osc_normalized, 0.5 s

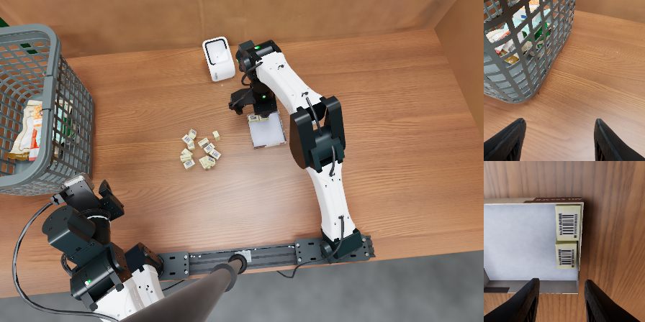R 436 -112 62, -1 -12 -99, 100 5 -2, 34. L 190 336 193, 80 32 -50, 37 -93 0, 52. Camera 20 -10 824, 32 -2 -95, -9 -100 -1

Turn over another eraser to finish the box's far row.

[-0.294, 0.332, -0.014, 0.280, 0.102, -0.023, 0.31, 0.000, 0.000, 0.000, 0.000, 0.000, 0.000, -0.02]
